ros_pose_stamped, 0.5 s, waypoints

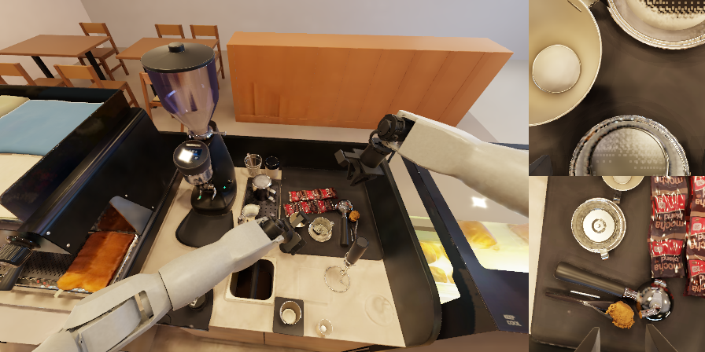R 617 -224 282, -2 26 -97, 100 9 1, 25. L 537 -48 34, 30 -44 -85, -82 -57 0, 82. Base. Camera 157 62 822, 67 0 -75, 0 -100 0
right_pose: {position: {x: 0.6169, y: -0.2244, z: 0.2823}, orientation: {x: -0.670, y: -0.731, z: -0.091, w: 0.094}}
right_gripper: {position: 0.0249}
left_pose: {position: {x: 0.5369, y: -0.0479, z: 0.0338}, orientation: {x: 0.851, y: -0.448, z: 0.241, w: 0.129}}
left_gripper: {position: 0.0817}
base: {forward: 0.0000, left: 0.0000, turn_left: 0.000}

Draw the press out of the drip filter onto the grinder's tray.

right_pose: {position: {x: 0.6171, y: -0.2243, z: 0.2824}, orientation: {x: -0.670, y: -0.731, z: -0.092, w: 0.094}}
right_gripper: {position: 0.0255}
left_pose: {position: {x: 0.5381, y: -0.0454, z: 0.0336}, orientation: {x: 0.851, y: -0.447, z: 0.243, w: 0.128}}
left_gripper: {position: 0.0836}
base: {forward: -0.0001, left: 0.0001, turn_left: 0.000}
